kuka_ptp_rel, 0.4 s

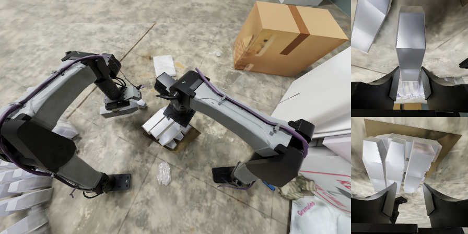R joints 45 112 104 -78 6 81, 256 -28 149, 12 -2 -99, -58 -81 -5, 61. L joints -11 115 103 -82 0 67, 356 270 133, -5 1 -100, -98 -19 5, 48. Camera 96 -5 613, 37 -5 -93, -6 -100 3

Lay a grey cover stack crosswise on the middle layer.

R: PTP_REL {A1 -6.54, A2 2.04, A3 0.93, A4 3.02, A5 -0.56, A6 -14.93}
R: GRIP(62.4)
L: PTP_REL {A1 -6.21, A2 -2.08, A3 -1.66, A4 0.39, A5 0.06, A6 1.88}
L: GRIP(35.7)
